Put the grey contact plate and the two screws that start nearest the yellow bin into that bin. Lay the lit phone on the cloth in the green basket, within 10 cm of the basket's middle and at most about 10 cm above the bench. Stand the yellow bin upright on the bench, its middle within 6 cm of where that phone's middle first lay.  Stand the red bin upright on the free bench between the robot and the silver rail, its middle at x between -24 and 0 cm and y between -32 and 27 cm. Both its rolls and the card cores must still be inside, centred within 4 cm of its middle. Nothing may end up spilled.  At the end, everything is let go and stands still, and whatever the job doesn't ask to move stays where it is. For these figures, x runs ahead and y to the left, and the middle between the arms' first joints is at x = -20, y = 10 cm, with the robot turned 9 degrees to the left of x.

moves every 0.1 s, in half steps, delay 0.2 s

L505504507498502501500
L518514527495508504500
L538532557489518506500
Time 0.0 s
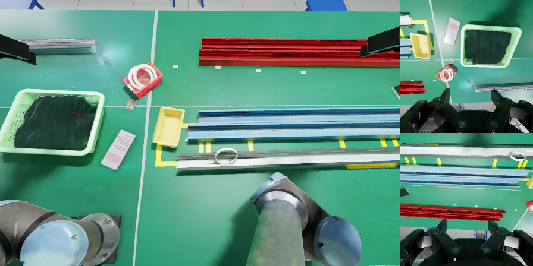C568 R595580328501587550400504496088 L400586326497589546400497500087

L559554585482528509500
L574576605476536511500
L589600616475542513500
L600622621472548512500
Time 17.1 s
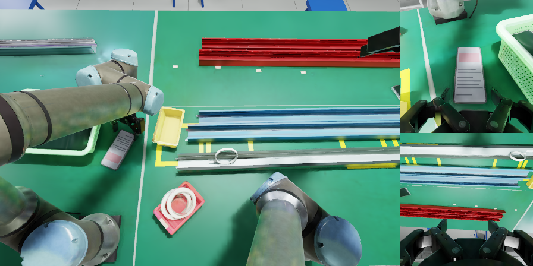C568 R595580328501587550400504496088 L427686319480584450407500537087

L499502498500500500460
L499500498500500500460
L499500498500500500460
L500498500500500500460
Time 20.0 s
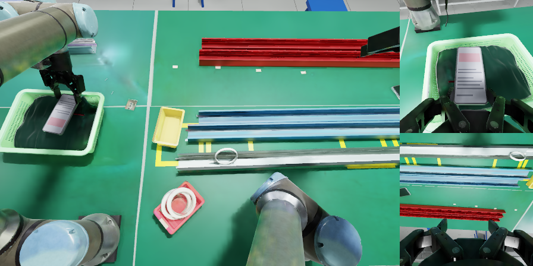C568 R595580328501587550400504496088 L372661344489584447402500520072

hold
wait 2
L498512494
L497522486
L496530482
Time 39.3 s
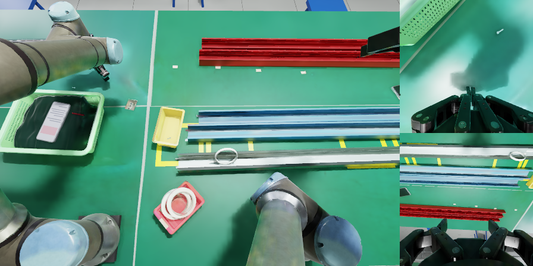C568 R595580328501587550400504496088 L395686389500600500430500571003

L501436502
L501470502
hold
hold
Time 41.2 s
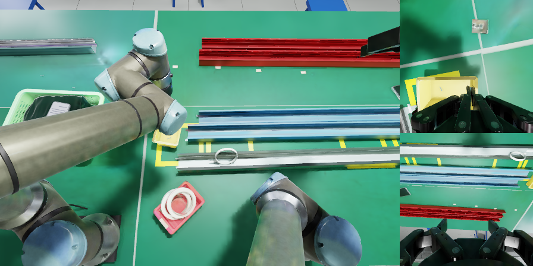C568 R595580328501587550400504496088 L472669337500600500524500597003

hold
hold
hold
L500512500
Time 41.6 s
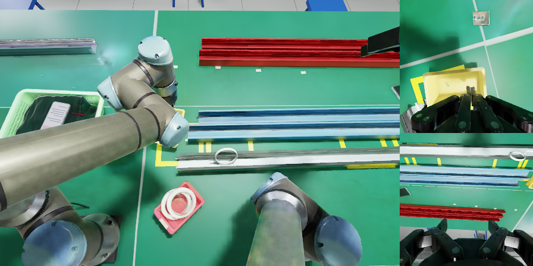C568 R595580328501587550400504496088 L474669335500600500526500597003

L499524498
L499534498
L499536498
L500536500
L499536498
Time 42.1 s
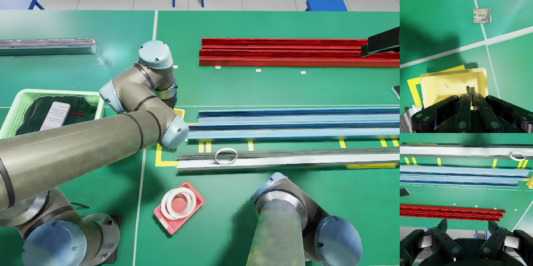C568 R595580328501587550400504496088 L473673335500600500526499597003

L499530498
L499526498
L502522499
L502516499498500501514
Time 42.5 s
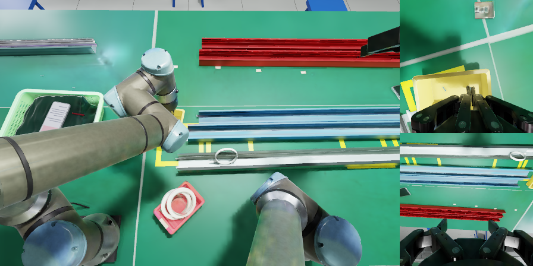C568 R595580328501587550400504496088 L473678335500600500526499597003

L500508500498500501511
L500504500500500500511
hold
L500492500
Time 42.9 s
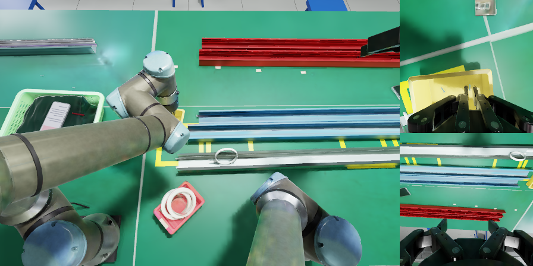C568 R595580328501587550400504496088 L474680335500600500526500597016

L499480498
L500456500
L500440500
L488424509500496500540
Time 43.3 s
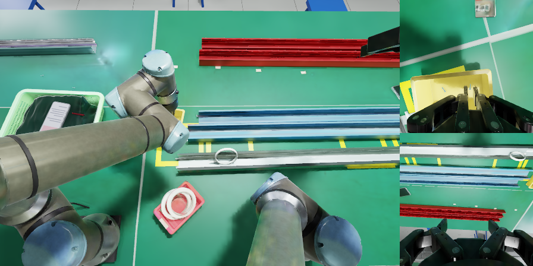C568 R595580328501587550400504496088 L473677335500600500526500597014

L475420513500490500540
L477446513500490500540
L489476506500496500540
L500500500500500500530
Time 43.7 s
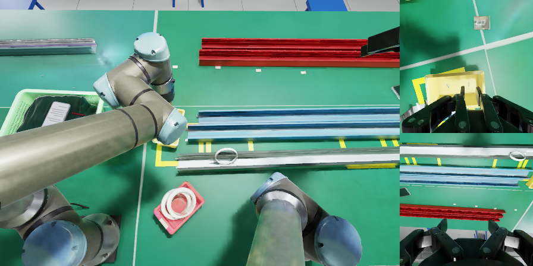C568 R595580328501587550400504496088 L470664337500600500521500598039

L500500500500500500517
L500502500500500500505
hold
hold
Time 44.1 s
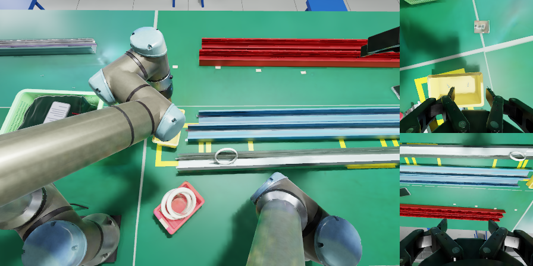C568 R595580328501587550400504496088 L470664337500600500521500598068

hold
hold
L478508516
L422528554
L345554595
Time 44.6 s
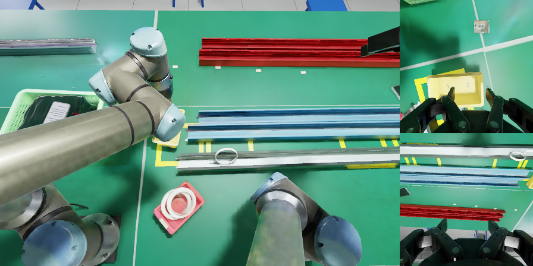C568 R595580328501587550400504496088 L470664337500600500522500598068

L290570608
L284572591
L335552556
L418526526
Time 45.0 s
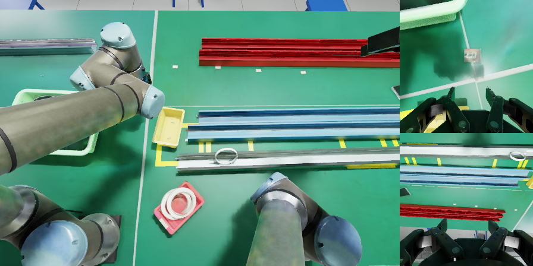C568 R595580328501587550400504496088 L438676354500600500522500598068

L479504508
hold
hold
hold
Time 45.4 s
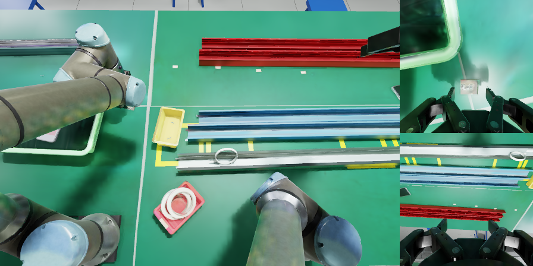C568 R595580328501587550400504496088 L428679357500600500522500598068

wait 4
L500512500
L502524499
L504534499500498500500
L503536497
L501532497
L499526498
L499520498
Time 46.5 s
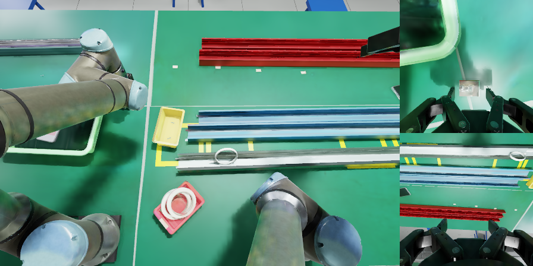C568 R595580328501587550400504496088 L428685357500600500521500598068

L499514498
L499512498
L500506500500498500460
L499506498500498500460
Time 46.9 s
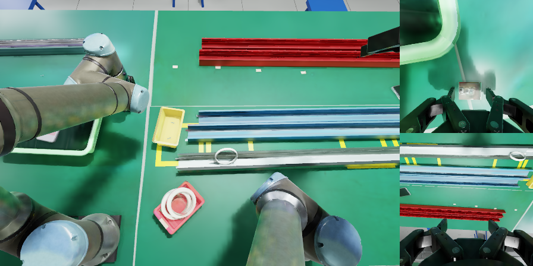C568 R595580328501587550400504496088 L428687357500600500521500598068

L499502498500500500460
L499504498500502500460
L500502500500500500460
L500502500500500500460
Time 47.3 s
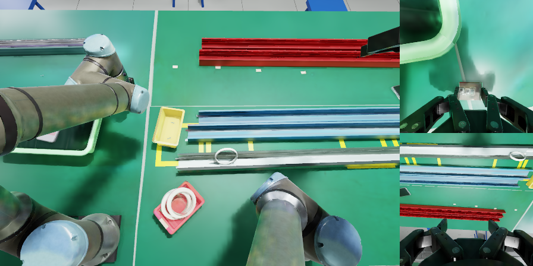C568 R595580328501587550400504496088 L428688357500600500521500598048

L499500498500500500460
hold
L499488498
L500474500
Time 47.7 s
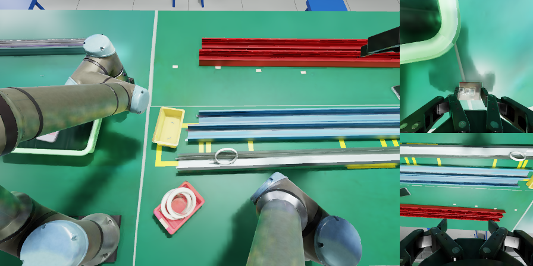C568 R595580328501587550400504496088 L428688357500600500521500598048

L506444498
L509422497
L530408483
L547406470
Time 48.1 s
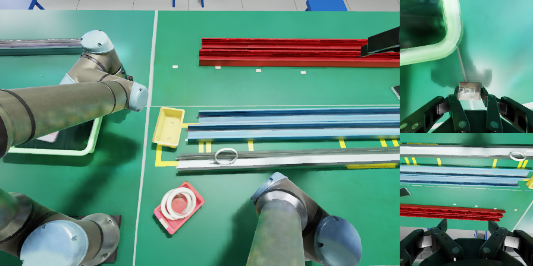C568 R595580328501587550400504496088 L429680356500600500521500598048

L540438477
L518470491
hold
hold
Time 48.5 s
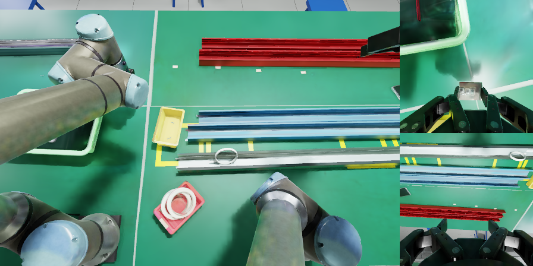C568 R595580328501587550400504496088 L435669352500600500521500598048

hold
L521500492
L569500468
L629500434
L666498401
L668500383
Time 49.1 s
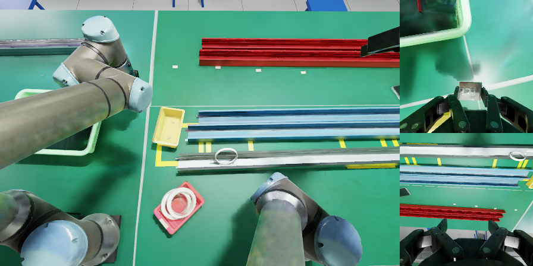C568 R595580328501587550400504496088 L445669347500600500521500598048

L641502385
L591502418
L541500460
L511498490
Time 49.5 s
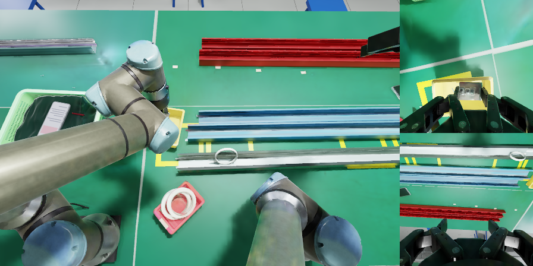C568 R595580328501587550400504496088 L471669328500600500521500598048

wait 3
L499510498
L500524500
L500534500
L500536500
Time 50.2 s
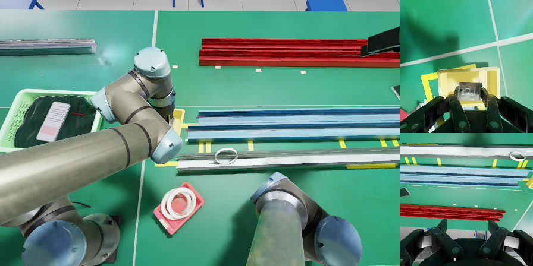C568 R595580328501587550400504496088 L472670327500600501521499598048

L498526501
L498526501
L500528500
L499536498
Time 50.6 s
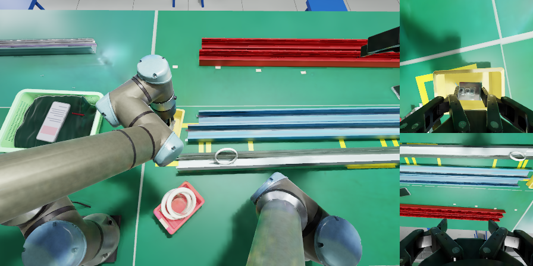C568 R595580328501587550400504496088 L473675327500600501521499598048

L499536498
L499526498
L499520498
L499518498
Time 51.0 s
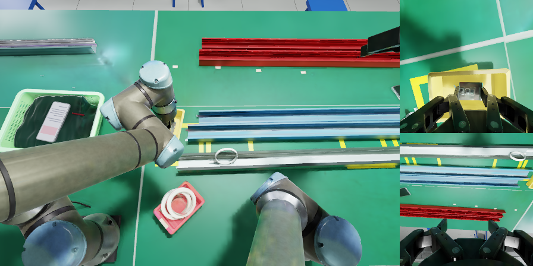C568 R595580328501587550400504496088 L472681327500600500521500598048

L499516498498500501514
L500510500498500501511
L500504500500500500511
L498502501500500500509
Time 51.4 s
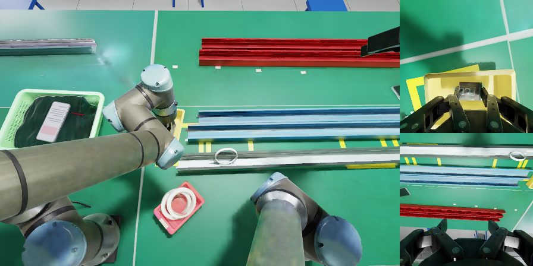C568 R595580328501587550400504496088 L473683327500600500521500598050

L498492501
L498482501
L500460500
L500446500
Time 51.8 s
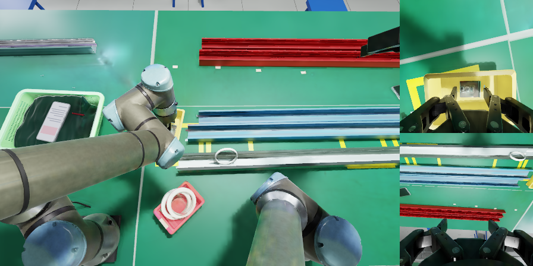C568 R595580328501587550400504496088 L472682327500600500521500598059

L503428508500500500464
L503424514500500500464
L502448512502500499465
L500478506502500499479
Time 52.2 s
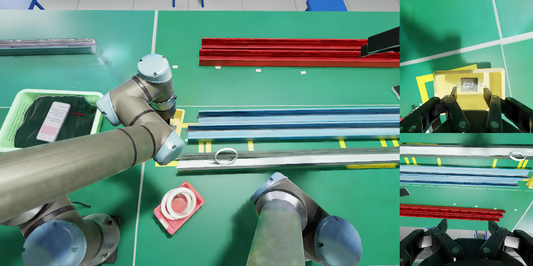C568 R595580328501587550400504496088 L473671328499600499521501598044

L498500501500500500494
hold
hold
hold
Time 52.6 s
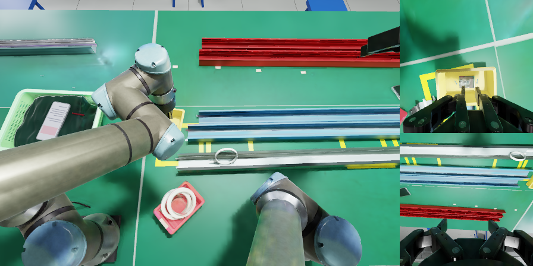C568 R595580328501587550400504496088 L473668329500600500521500598024

hold
L508500533500498500500
L516500596500492500500
L517502624500488500500
L509504584500492500500
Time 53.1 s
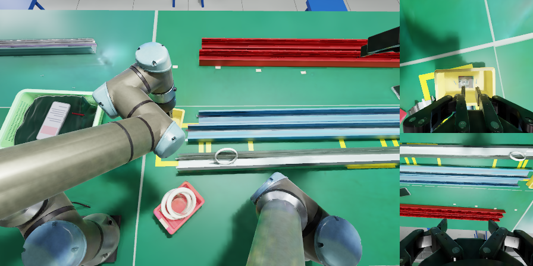C568 R595580328501587550400504496088 L474668335500600500519500598024

L500504523
L500500500
hold
hold
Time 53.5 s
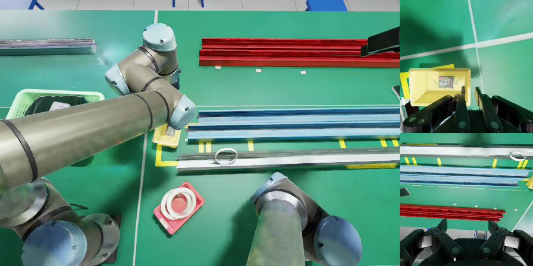C568 R595580328501587550400504496088 L475669345500600500516500599023

hold
L500510500
L499522498
L499534498
L499536498
L501536497
L501532496500498500500
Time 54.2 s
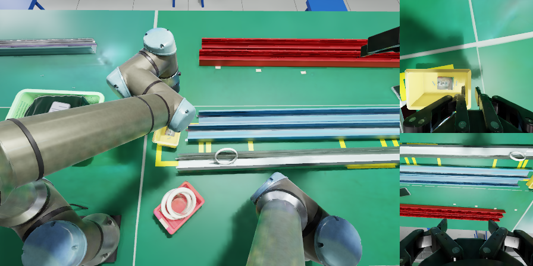C568 R595580328501587550400504496088 L475673345500600500516500599023

L499526496
L499518498
L500514500
L500510500
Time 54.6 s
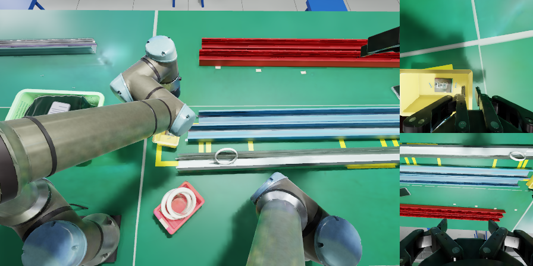C568 R595580328501587550400504496088 L475677345500600500515500599023

L499508498500500500476
L499506498500500500476
L497504499500500500476
L499502498498500501491
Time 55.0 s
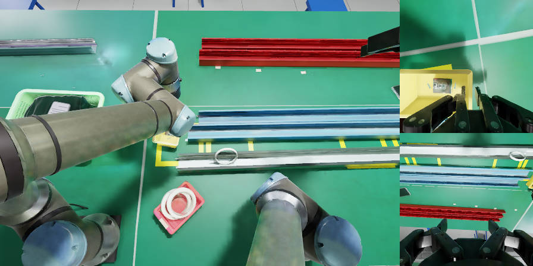C568 R595580328501587550400504496088 L475679345500600500515500599008

L499502498498500501492
L499502498498500501492
L496496499
L492490501
